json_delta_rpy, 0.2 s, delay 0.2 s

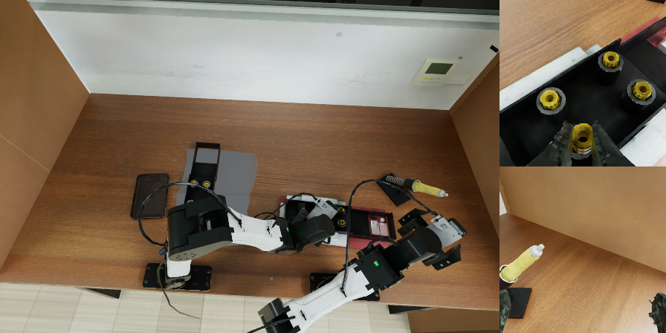R 114 -443 246, 49 -85 -21, -86 -50 1, 93. L 185 -180 102, 60 -55 -59, -67 -74 1, 14. Camera -145 38 925, 52 1 -85, 5 -100 2

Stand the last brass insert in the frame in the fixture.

{"right": {"grip": 1.00}, "left": {"position": {"x": 0.8, "y": -0.5, "z": -3.8}, "rotation": {"roll": 0.2, "pitch": 0.0, "yaw": 0.2}, "grip": 0.00}}
